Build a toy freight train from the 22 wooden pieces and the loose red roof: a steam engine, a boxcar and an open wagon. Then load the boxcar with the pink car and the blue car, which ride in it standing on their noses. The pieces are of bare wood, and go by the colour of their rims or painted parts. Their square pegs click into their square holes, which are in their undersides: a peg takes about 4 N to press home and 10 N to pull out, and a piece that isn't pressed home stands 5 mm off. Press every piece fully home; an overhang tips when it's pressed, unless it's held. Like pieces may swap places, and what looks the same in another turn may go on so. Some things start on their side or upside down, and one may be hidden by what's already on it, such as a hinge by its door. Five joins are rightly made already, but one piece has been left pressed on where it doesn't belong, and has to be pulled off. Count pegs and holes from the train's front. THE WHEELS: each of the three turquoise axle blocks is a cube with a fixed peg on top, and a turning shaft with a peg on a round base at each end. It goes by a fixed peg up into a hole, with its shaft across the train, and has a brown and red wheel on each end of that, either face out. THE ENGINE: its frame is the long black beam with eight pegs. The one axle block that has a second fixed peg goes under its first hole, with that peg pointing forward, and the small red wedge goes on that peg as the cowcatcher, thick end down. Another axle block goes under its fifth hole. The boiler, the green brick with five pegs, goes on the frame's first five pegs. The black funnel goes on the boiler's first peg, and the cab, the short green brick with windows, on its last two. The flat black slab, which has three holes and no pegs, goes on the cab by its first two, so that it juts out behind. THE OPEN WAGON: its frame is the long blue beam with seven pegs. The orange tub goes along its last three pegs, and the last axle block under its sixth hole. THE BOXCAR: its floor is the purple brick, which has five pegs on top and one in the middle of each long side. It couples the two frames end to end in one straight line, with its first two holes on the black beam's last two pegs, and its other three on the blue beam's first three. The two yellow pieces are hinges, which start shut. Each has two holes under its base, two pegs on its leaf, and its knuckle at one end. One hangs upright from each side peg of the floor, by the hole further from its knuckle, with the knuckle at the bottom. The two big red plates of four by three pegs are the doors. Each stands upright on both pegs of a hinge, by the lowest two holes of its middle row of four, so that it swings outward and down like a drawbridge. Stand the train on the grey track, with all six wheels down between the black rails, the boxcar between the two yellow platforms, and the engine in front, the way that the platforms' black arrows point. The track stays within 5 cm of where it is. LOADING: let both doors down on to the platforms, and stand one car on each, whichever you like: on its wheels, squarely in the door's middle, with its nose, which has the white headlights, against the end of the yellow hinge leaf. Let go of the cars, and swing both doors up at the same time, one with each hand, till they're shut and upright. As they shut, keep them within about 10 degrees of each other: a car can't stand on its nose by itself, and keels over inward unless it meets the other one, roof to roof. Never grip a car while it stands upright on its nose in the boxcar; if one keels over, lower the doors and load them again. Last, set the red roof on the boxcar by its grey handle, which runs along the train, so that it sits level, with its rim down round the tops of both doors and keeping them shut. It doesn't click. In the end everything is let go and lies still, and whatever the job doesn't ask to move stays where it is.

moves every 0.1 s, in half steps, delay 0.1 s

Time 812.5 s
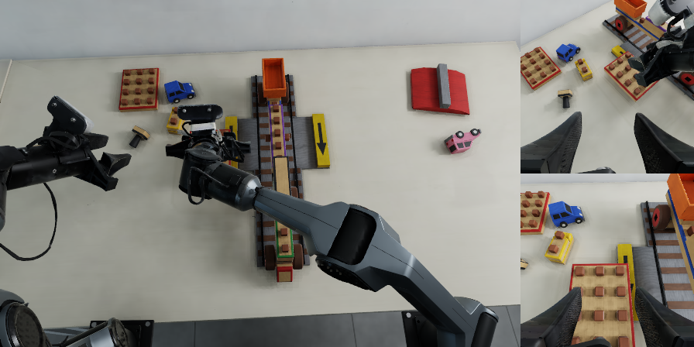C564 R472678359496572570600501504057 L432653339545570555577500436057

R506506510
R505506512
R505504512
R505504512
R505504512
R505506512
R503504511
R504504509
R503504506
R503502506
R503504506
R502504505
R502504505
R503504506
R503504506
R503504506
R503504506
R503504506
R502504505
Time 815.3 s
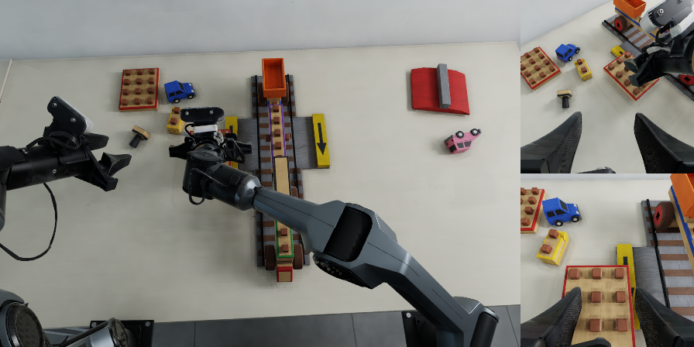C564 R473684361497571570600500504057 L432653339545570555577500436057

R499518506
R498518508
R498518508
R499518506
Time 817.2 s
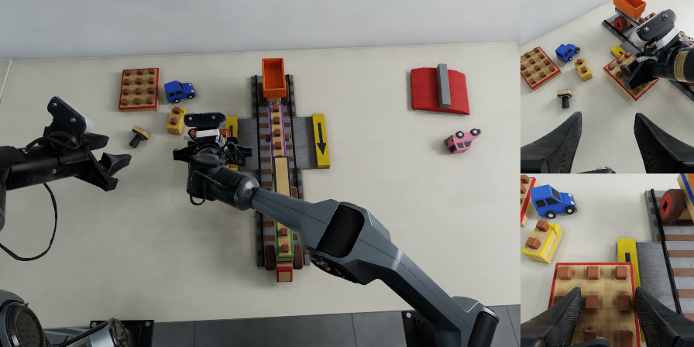C564 R473690364497571570600500504057 L432653339545570555577500436057

hold
hold
hold
R500500500500498500460
R500500500500498500460
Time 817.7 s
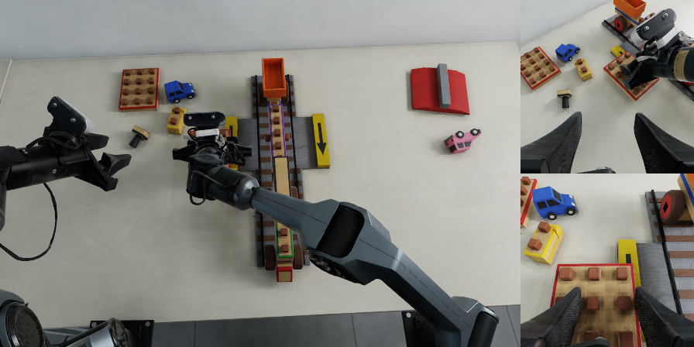C564 R472690364497571570600500505045 L432653339545570555577500436057

R501500498498498499460
R501502498498498499460
R501500498500500500460
hold
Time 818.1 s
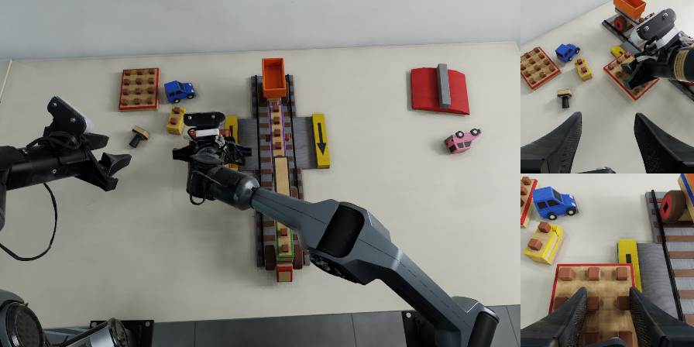C564 R472689363497571570600500505045 L432653339545570555577500436057

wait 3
R504472497
R505442498
R508414497 L500502500
R505416498 L500502500
R515408497501502507490
R527406496500504509490
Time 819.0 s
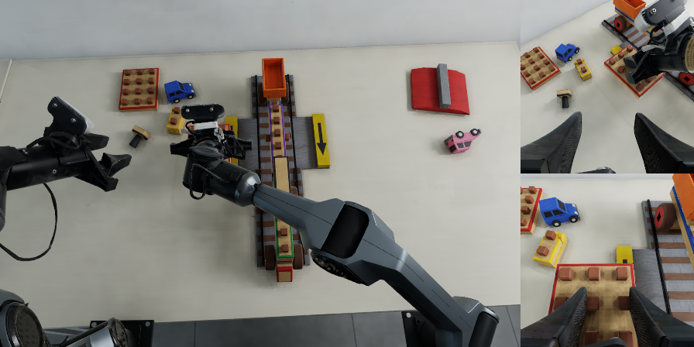C564 R473680363497572570600500505045 L432653339546570555577500436057

R535402493499504511490
R548406493498506512490
R556412491496508512490
R561418491494510512490
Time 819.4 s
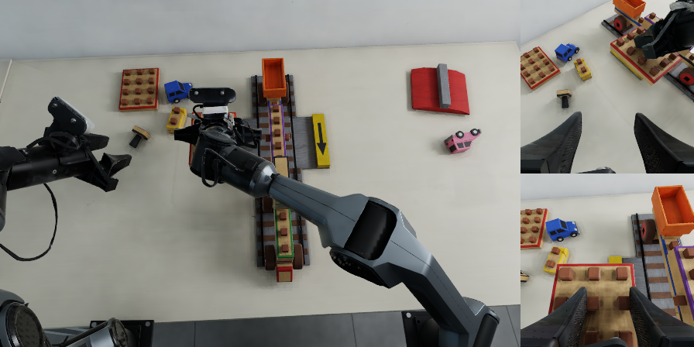C564 R480667362495572569600506501045 L432653339546570555577500436057

R566426489491512513490
R574436487486512513490
R580444485485512512490
R554460487491508509490
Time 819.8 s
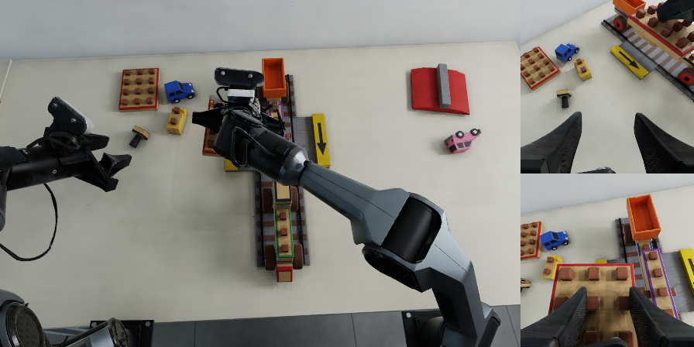C564 R491657361494576565599513493045 L432653339546570555577500436057

R556468484488510510490 L525506517494508503500
R566472478485512512490 L548512534488514505500
R579472473481514515490 L564516546485518508500
R584474473478516516490 L570520547486518511500
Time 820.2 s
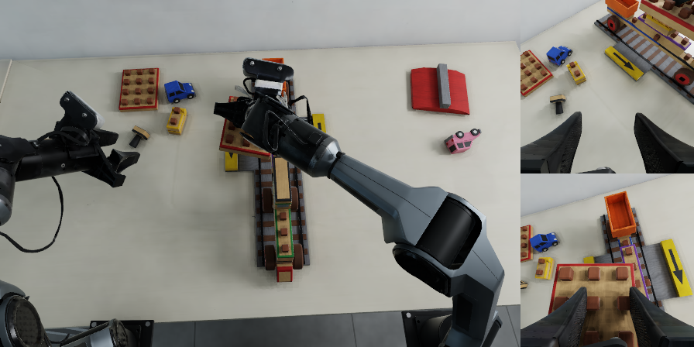C564 R501654358494580559597518485045 L439654342549573548572498430057

R578480471478516516490 L571520546486516513500
R573486468478516516490 L569520545489514512500
R568492465478514516490 L571522541491514513500
R561494464478514516490 L575522539492512512500
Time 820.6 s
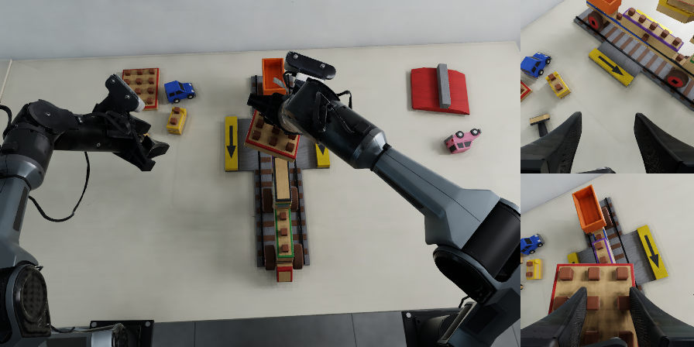C564 R516652354493587549592524471045 L454658349549579536563496423057

R558498462478514516490 L576522535494512512500
R551500461477514518490 L578520531496512512500
R548504464477514518490 L579520530498512512500
R543504464477514518490 L578520527498510512500
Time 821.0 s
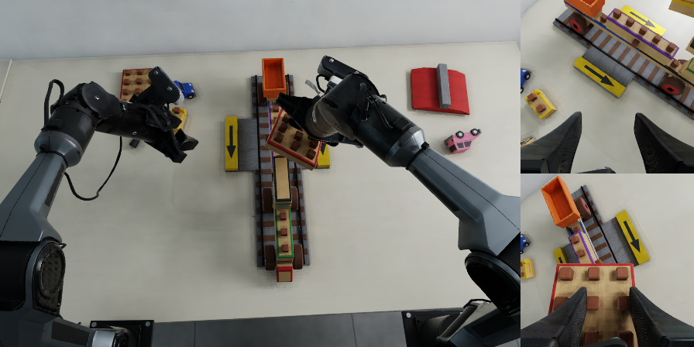C564 R525653349489592539587528458045 L467662353548583529557496418057

R542508463476516519490 L580520523499510511500
R539512459473518522490 L582520520501510512500
R529508465479514519490 L563514517503508508500
R524510467478514520490 L552512513503506508500
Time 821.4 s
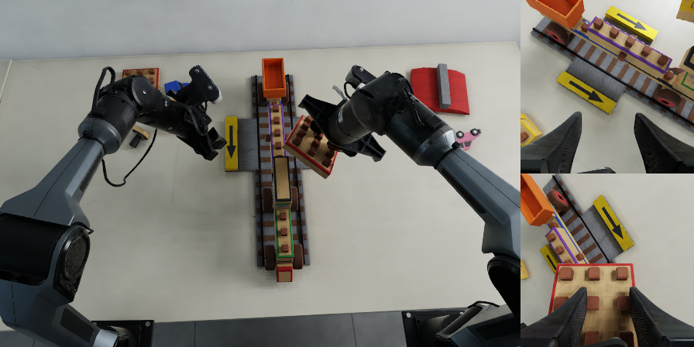C564 R532656344484595528578529445045 L480665354546585525551497414057

R525512465475516523490 L545510512503504506500
R524516467470520527490 L531506514503502506500
R519516467469522529490 L519502512
R513516471471522530490 L506500510
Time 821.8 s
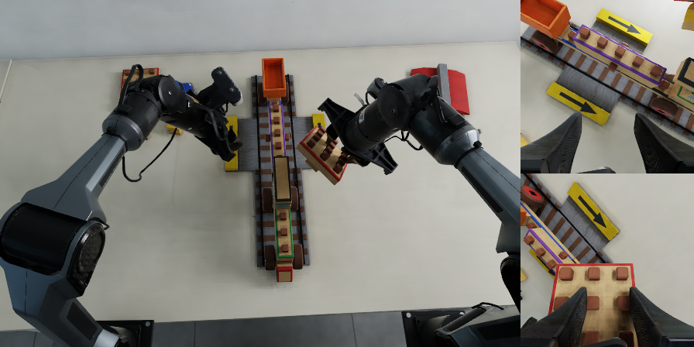C564 R537660340476596518568529433045 L484666355545586524550498413057

R508516475471522530490 L502500510
R505514482473524531490 L502500510
R504512488472524533490 L503500508
R501514494472524533490 L503500508
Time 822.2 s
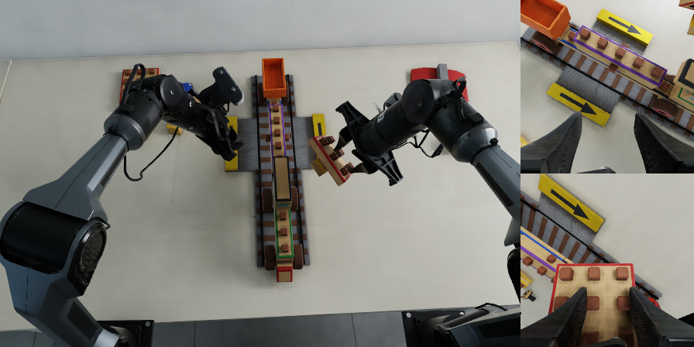C564 R540663338464593509551528419045 L484666355544586524550498413057

R500516500472524533490 L502500510
R497520505472524533490 L503500508
R497518510471524535490 L503500508
R499520520473524535490 L503500508
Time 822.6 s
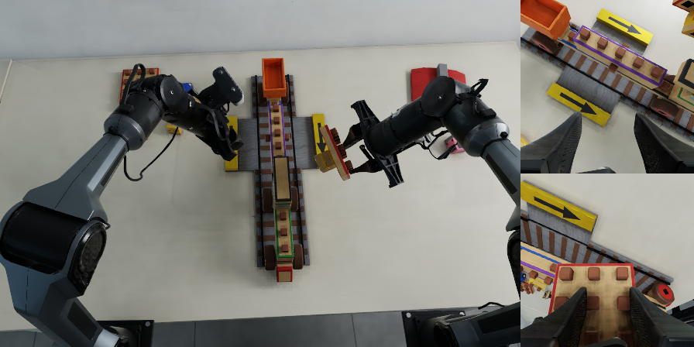C564 R541667340450587504533523408045 L484666355544586524550498413057

R501522525474526534490 L502500510
R501530537474526534490 L502500510
R502538544472526533490 L503500508
R499546549474520529490 L501500507
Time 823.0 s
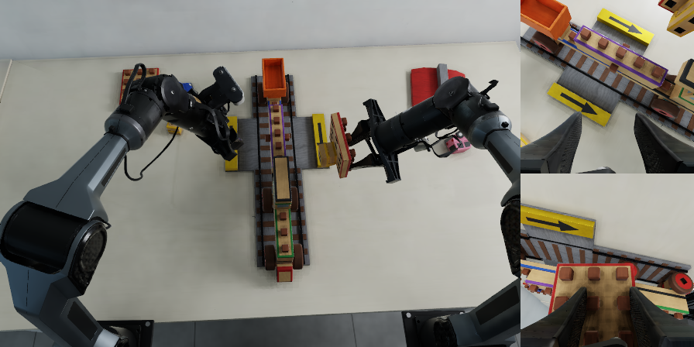C564 R544675347437578500512510401045 L484666355544587524550499413057

R495550554478516525490 L501500507
R493548553482512522490 L501500507
R471530539489506517490 L502500505
R454510528495502513490 L501500507
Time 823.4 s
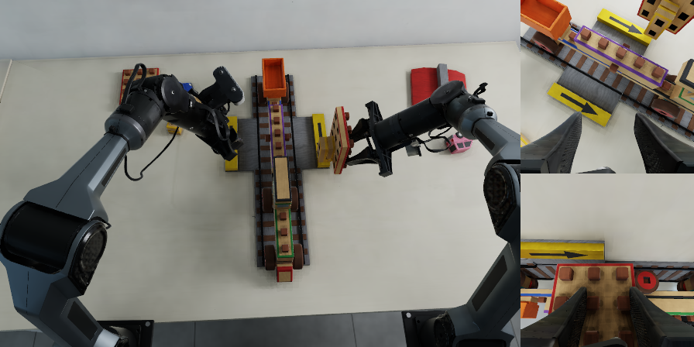C564 R544685354432573498504500400045 L484666355544587524550499413057

R445496519500500509490 L502500505
R444492516501500507490 L503500504
R452494514499500506490 L502500505
R461492511499502506490 L502498505
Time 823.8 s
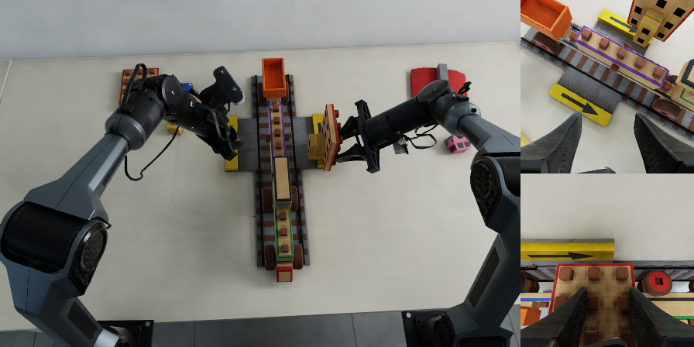C564 R538686356431572498504500400045 L484666355544587524550499413057

R466492509499502506490 L502500505
R466490509499500506490 L501500503
R466490509501500507490
R467490508501500507490
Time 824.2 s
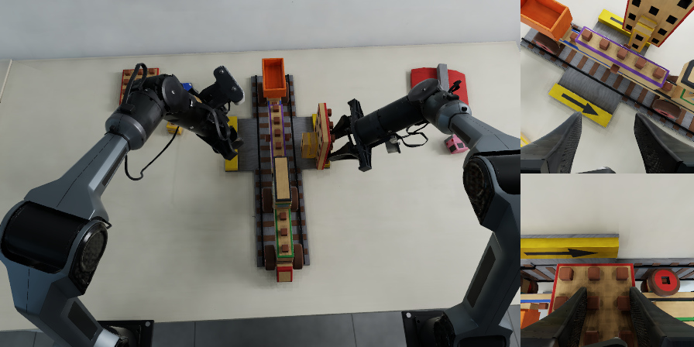C564 R535687357431572498503500400045 L484666355544586525550499413057

R467488508501500507490
R474488507499500506490
R479488505499500506490
R482488504499500506490
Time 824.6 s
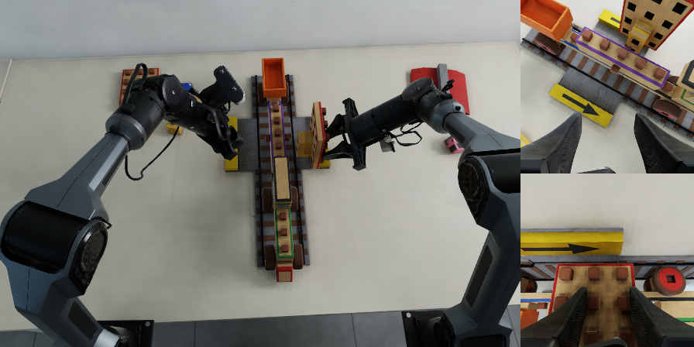C564 R533687358431572498503500400045 L484666356544586525550500413057

R485488503501500507490
R484488501501500507490
R484488501501500507490
R486488502
R487490500
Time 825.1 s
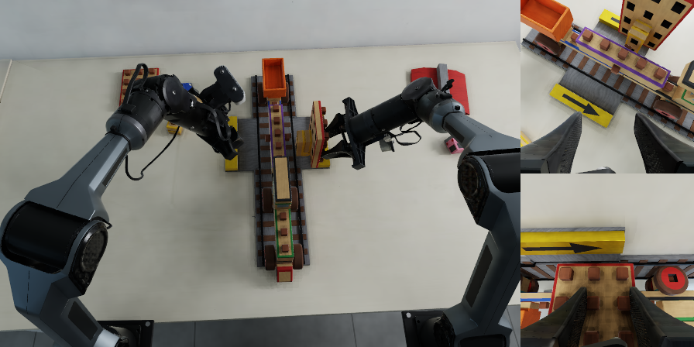C564 R533687358430572498502500400045 L484666356543586525550500413057

R485490499
R485490499
R485490499
R485490499
R485490499
R488492498
R492494498
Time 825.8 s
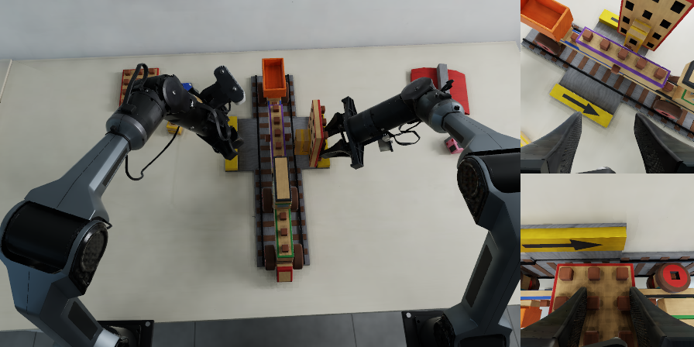C564 R532686359429570499502500400045 L484666356543586525550500413057

R496496498
R499496497
hold
hold
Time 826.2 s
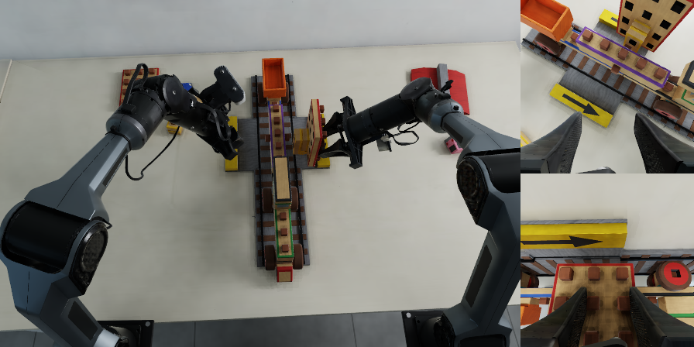C564 R531686358429570499502500400045 L484666356543586525550500413057

hold
hold
hold
hold
hold
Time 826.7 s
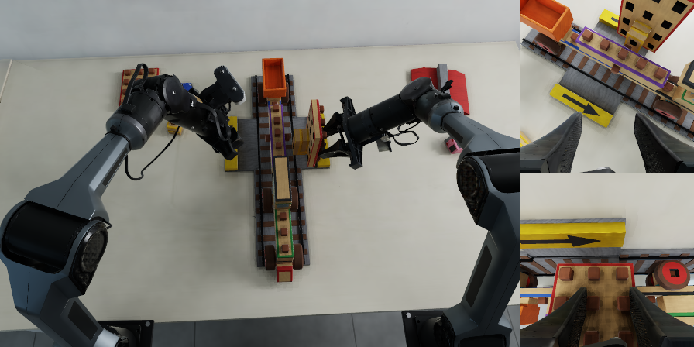C564 R531685358428570498503500400045 L484666356543586525550500413057

hold
R496500503501498498490
R491502504
R490502506
R492506503
R495508502
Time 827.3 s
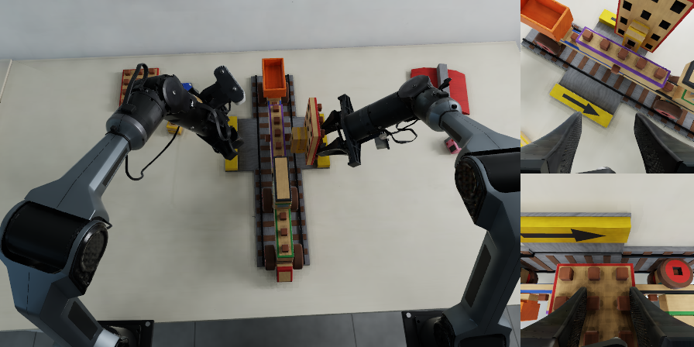C564 R529685359428570498504502400045 L484666356543586525550500413057

R497508501
R499508502
R499506502
R500506500
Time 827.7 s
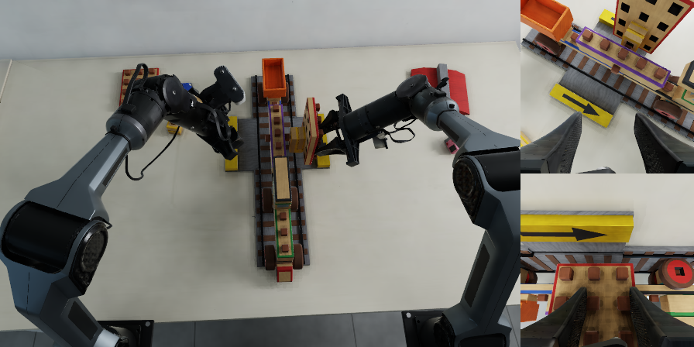C564 R529685360428570498504502400045 L484666356543586525550500413057

R501506498
R501506498
R501506498
R501506498
R501506498
R503506499
R502506501
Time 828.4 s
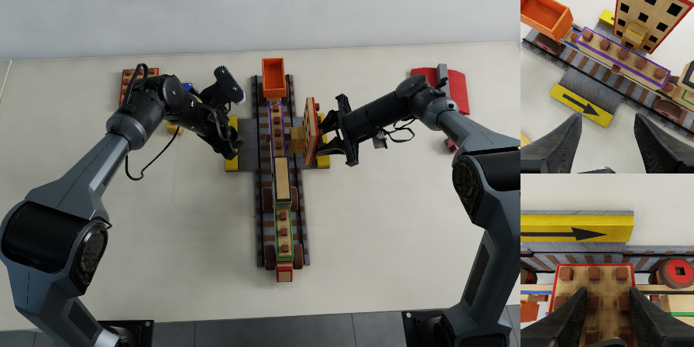C564 R529685359428570498504501400045 L484666356543586525550500413057

R502504501
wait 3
R499502502
R498500504
R496500503
R496500503
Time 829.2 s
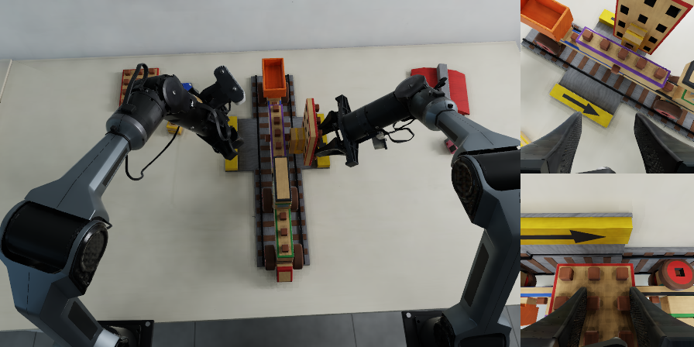C564 R529686359429570497504500400045 L484666356543586525550500413057

R496500503
R495500502
R494500503
R492500503
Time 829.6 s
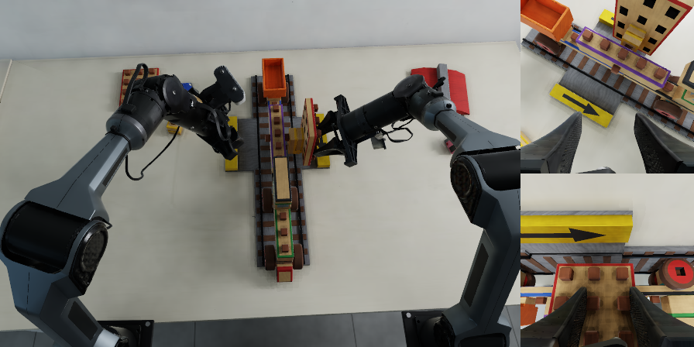C564 R528686359429570497504500400045 L484666356543586525550500413057

R492500503
R494500503
R496500503
hold
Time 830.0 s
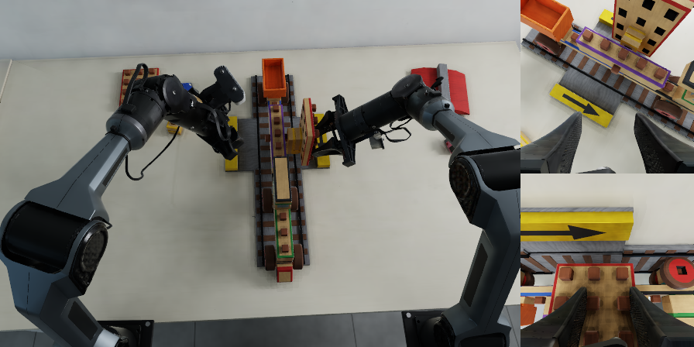C564 R527686359429570497504500400045 L484666356543586525550500413057

hold
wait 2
L512514495506512501460
L522530489512524504460
L528544481517534506460
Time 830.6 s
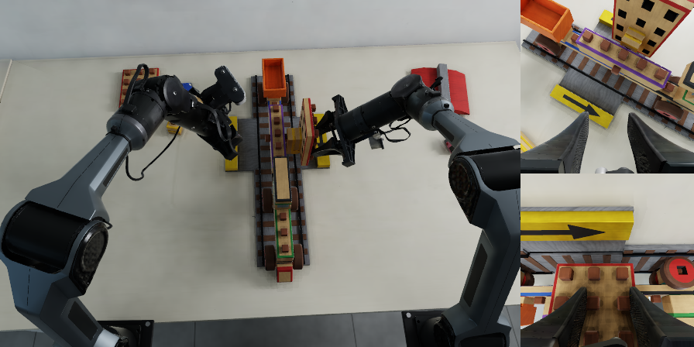C564 R527686359429570497504500400045 L485667355544586526546503411023

L531550475517536506476
L529550474519536507493
L525548473519536507500
L522550471520536508500
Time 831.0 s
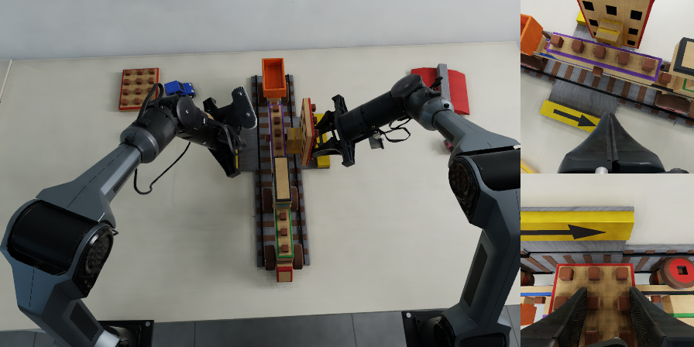C564 R527686359429570497504500400045 L490675351545586526527515405000

L519548472520534510500
L513534480514524507500
L515524483511518506500
L518522487507514504500
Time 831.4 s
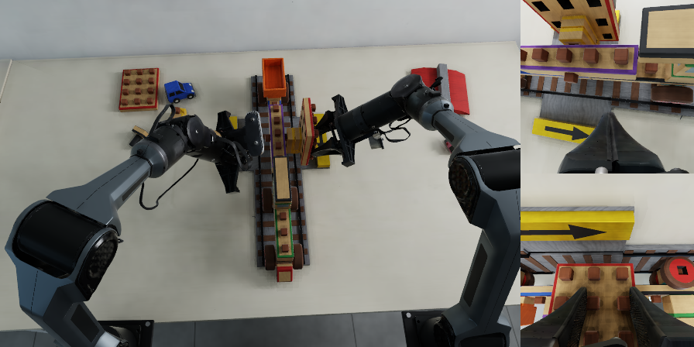C564 R527686359429570498504500400045 L493681348545585527509526404000

L519524485507514504500
L515520485505510503500
L514514489502506501500
L514508494
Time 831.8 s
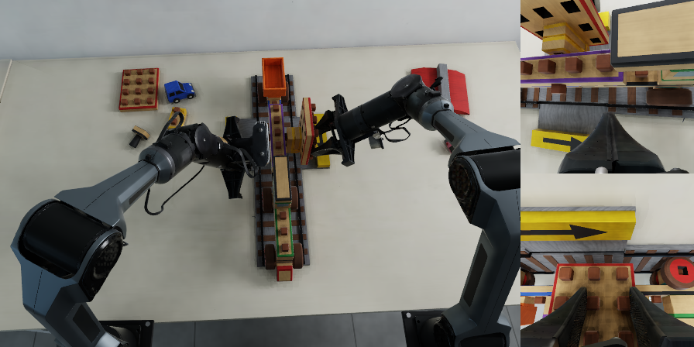C564 R527686360429570498503500400045 L496684346545585527503529404000

L516504495
L519500498
L520498501
L513500500
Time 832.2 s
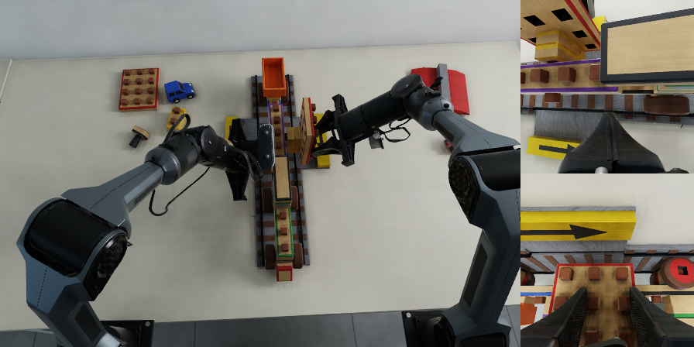C564 R527686360429570498503500400045 L498684346546585527503528404000

L506502501
hold
hold
hold
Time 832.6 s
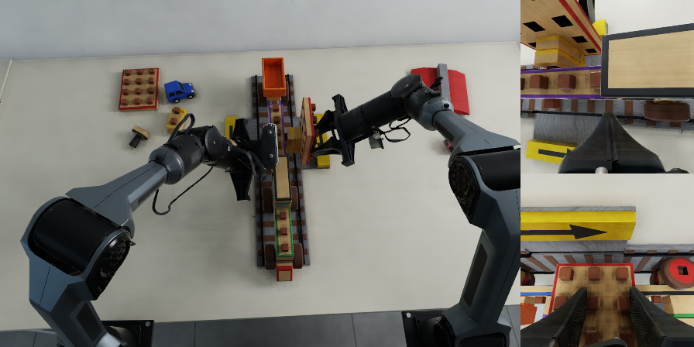C564 R527686360429570498503500400045 L499684346546585526503528404000

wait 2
L504500500
L512500499
L513500500
L513498500
L512498502
